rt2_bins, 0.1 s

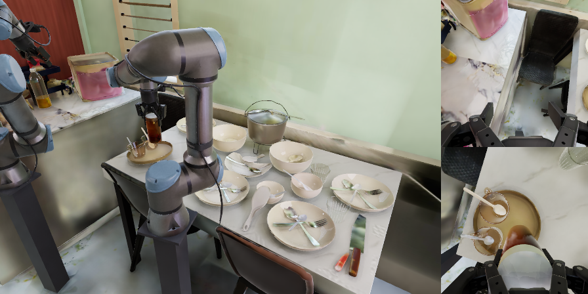R 385 -119 193, 1 0 -100, 11 -99 0, 63. L 376 449 418, 47 -1 -88, 2 -100 2, 88. Camera -670 -816 769, 82 28 -50, 33 -94 0

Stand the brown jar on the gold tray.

0 128 128 123 128 128 128 188 128 128 128 128 128 128 0
